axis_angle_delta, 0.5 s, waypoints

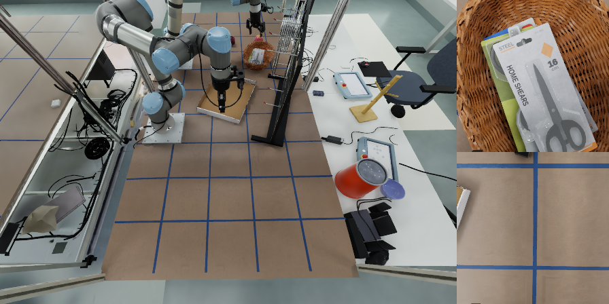R 402 -504 357, 0 0 -100, 1 -100 0, 88. L 644 343 210, 15 4 -99, 79 -60 9, 87. Camera 433 -1113 997, -1 48 -87, 100 -1 -1

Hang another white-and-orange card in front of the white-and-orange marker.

right position: 0.0 0.0 0.0; rotation: 0.57 0.82 -0.07 0.2
left position: 4.0 1.4 -14.5; rotation: 0.07 0.32 0.94 23.4; gripper: 8.8
